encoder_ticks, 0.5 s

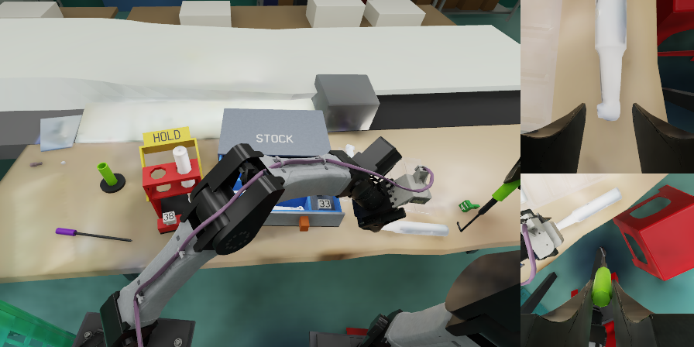R joints -39 85 110 -87 -6 -10, 222 -393 312, 44 -21 -87, -45 -89 -1, 17. L joints -55 138 112 -24 23 26, 293 -283 39, 1 -71 -71, -100 0 0, 45. Camera -69 -6 628, 64 3 -77, 7 -100 2
1603,3013,3304,1054,1979,1932,17,1419,3617,3317,1773,2315,2349,45

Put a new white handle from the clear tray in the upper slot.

1603,3013,3304,1054,1979,1932,0,1419,3628,3324,1767,2316,2347,45
